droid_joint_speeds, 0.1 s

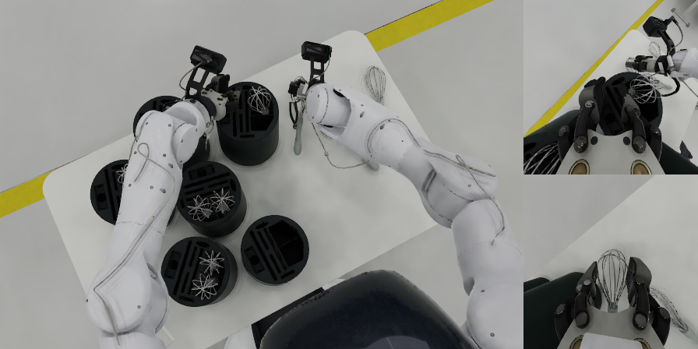R joints -32 -62 22 -53 11 38 15, 619 -267 75, 59 -4 -81, -45 -85 -28, 50. L joints 10 -87 -2 -35 5 -20 -26, 626 -82 235, 39 -69 -61, -76 -62 20, 21. Camera 225 34 1227, 19 -9 -98, -42 -91 0

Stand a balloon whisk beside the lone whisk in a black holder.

[-0.24, 0.69, 0.16, -1.43, -0.01, 0.26, -0.33, 0.93, 0.00, 0.00, 0.00, 0.00, 0.00, 0.00, 0.00, 0.82]
